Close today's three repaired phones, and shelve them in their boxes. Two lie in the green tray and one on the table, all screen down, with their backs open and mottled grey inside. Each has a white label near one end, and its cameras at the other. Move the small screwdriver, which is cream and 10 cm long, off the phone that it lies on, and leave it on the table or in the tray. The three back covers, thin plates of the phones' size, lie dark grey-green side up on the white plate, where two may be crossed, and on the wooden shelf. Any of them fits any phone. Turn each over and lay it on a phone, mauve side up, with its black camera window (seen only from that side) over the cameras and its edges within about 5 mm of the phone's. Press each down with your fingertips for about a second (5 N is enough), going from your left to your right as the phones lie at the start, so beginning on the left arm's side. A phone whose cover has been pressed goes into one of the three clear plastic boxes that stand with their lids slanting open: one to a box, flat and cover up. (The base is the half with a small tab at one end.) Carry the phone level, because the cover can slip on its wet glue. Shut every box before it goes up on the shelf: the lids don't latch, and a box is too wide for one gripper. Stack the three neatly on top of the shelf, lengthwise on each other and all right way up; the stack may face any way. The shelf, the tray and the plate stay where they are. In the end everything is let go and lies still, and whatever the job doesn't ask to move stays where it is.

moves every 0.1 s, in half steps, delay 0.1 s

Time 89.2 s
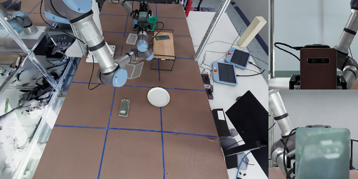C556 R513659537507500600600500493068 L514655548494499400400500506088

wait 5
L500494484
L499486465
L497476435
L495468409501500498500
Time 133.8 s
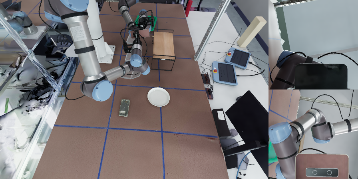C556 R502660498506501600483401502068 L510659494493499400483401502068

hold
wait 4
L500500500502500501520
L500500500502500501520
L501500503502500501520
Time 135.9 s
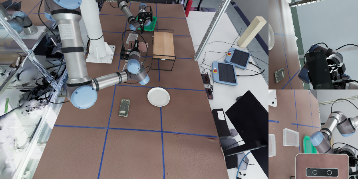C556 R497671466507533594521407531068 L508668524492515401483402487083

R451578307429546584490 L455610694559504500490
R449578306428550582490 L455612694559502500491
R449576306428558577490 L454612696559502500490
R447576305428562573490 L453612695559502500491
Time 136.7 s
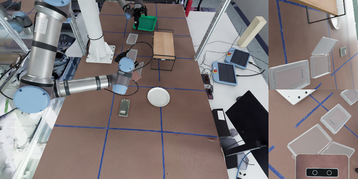C556 R487689422505582557582464544068 L499693568491557418482418445066

R444576301425582541490 L454614696560502499491
R445576299424584536490 L454612696560502499492
R448584307428580527490 L453608686557502499490
R450592316434576521490 L455602678555502500491
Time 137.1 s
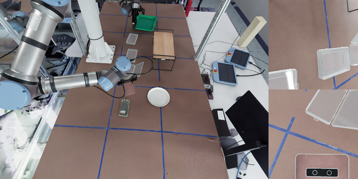C556 R481698399503596528598491519068 L494707592491575435481435427058

R460608344448558512490 L461588654547502501493
R469622369461544508490 L467578635541502500493
R479624400475526504490 L474558602530502498500
R487620424487514502490 L481544576523502499500
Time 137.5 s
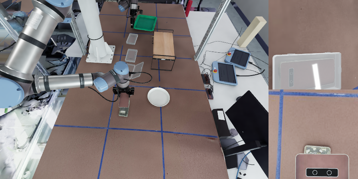C556 R476713378501600503600500492068 L489719613491588453481452414050

R492596448493508501490 L488528548514500499500
R495574463 L492518527509500500500
R498548478 L495510513
R500528488 L497506505
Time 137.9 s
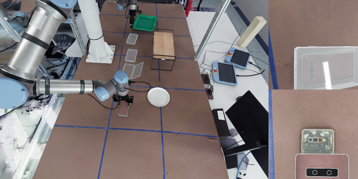C556 R475723372500600500599500489068 L487722618491590458481457412049

R498516495 L498504504
R499508497
R500504500
hold
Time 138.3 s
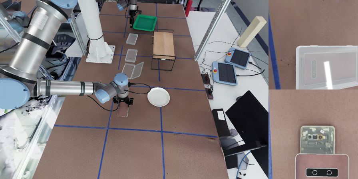C556 R475726371500600500599500489068 L487722619491591459481458411049

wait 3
R501508507
R500516513
R500542534
R499566552
R499588561
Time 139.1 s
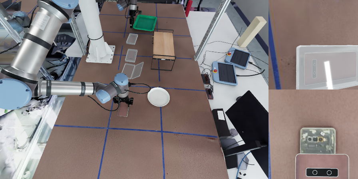C556 R475728372500600500599500489068 L487722619491591459481458411049

R498604563
R498592549
R498576533
R498554520
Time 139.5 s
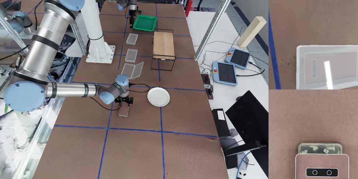C556 R475739379500600500599500489068 L487722619491591459481458411049

R500538509
R498522504
R499514502
R500506500
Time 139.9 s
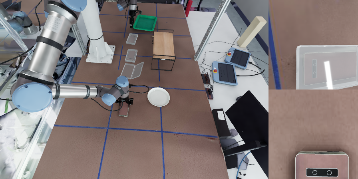C556 R475744381500600500599500489068 L487722619491591459481458411049

hold
hold
hold
hold
R500500500502500501514
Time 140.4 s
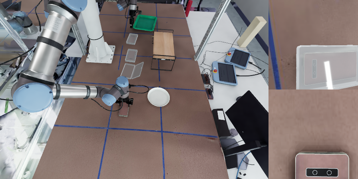C556 R475745381500600500599500489068 L487722619491591459481458411049

R500498500502500501512
R500498500502500501512
R500498500500500500512
R500498500500500500512
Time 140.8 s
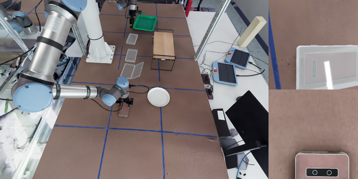C556 R475745381500600500599500489075 L487722619491591459481458411049

hold
R500492500
R500484500
R497480496500500500489
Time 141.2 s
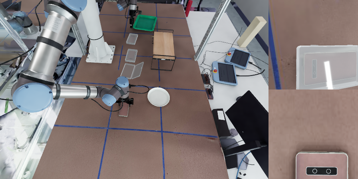C556 R475744381500600500599500489080 L487722619491591459481458411049

R498480492500500500489
R496484486500500500475
R496490482500500500475
R497494480500500500468
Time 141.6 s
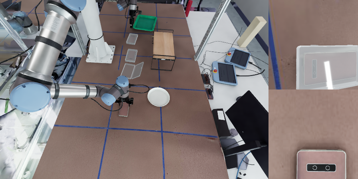C556 R475742380500600500599500489069 L487722619491591459481458411049

R497498480500500500473
R497504485500500500481
R496510486499500502487
R498512492499500502494
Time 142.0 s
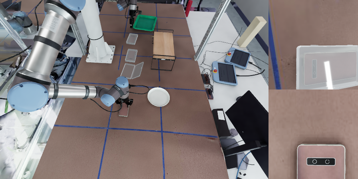C556 R475742378500600501599500489046 L487722619491591459481458411049

R498512495
R499510497
R500508500
R500506500
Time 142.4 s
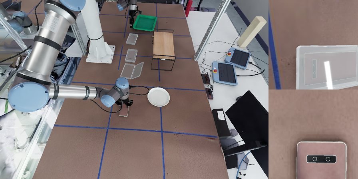C556 R475743377500600500599500489043 L487722619491591459481458411049

hold
hold
hold
R497502501
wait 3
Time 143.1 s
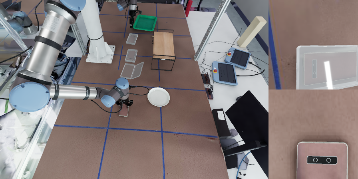C556 R475744378500600500599501489043 L487722619491591459481458411049

hold
hold
R501500498
hold
hold
hold
hold
hold
R500502500
hold
hold
hold
hold
hold
R499502502
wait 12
R501496498
R501492498
R501490494500500500517
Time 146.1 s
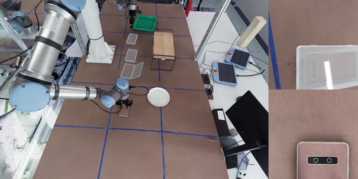C556 R474744378500600500599501489043 L487722619491591459481458411049

R500486491500500500517
R500486488500500500530
R498486487500500500530
R498486487500500500533
